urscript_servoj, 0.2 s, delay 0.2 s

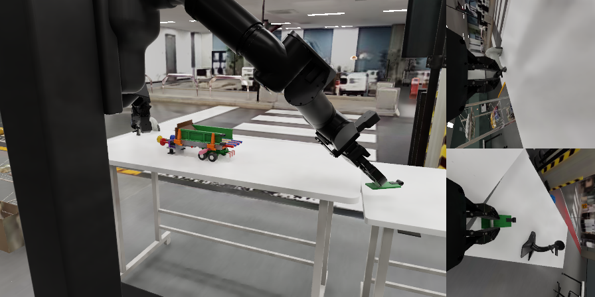R joints 7 -53 7 -70 -89 4 -40, 352 -720 38, 34 -64 -69, -87 -48 1, 21. L joints -47 37 -73 -65 -81 14 -64, 595 405 79, 51 58 -63, -74 67 1, 18. Camera -728 -628 412, 89 37 -27, 39 -92 0
servoj([0.1301, -0.9175, 0.1174, -1.2253, -1.5525, 0.0686, -0.7023]) # right
rq_move(201) # right
servoj([-0.8209, 0.6386, -1.2797, -1.1316, -1.4058, 0.2396, -1.1224]) # left
rq_move(209) # left

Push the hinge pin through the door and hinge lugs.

servoj([0.3768, -0.9207, 0.2470, -1.5223, -1.1212, -0.2190, -0.8287]) # right
rq_move(255) # right
servoj([-0.6703, 0.7537, -1.3341, -1.4715, -1.5337, 0.4282, -1.3245]) # left
rq_move(255) # left
